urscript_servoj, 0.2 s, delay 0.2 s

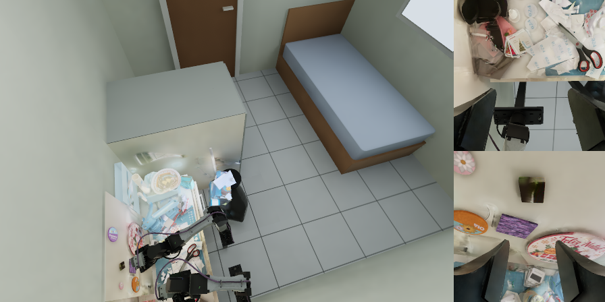R joints 16 92 85 -11 15 -14, 487 -85 318, 96 0 -29, 9 -95 31, 56. L joints -15 86 112 -87 -8 -12, 275 110 317, 48 1 -87, -2 -100 -2, 87. Camera 76 157 1583, -15 -50 -85, -96 28 0
servoj([0.2848, 1.6028, 1.4911, -0.1972, 0.2700, -0.2425]) # right
rq_move(92) # right
servoj([-0.2608, 1.5051, 1.9473, -1.5255, -0.1315, -0.2103]) # left
rq_move(0) # left

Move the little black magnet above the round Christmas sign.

servoj([0.2886, 1.6642, 1.5144, -0.0753, 0.2867, -0.2764]) # right
rq_move(94) # right
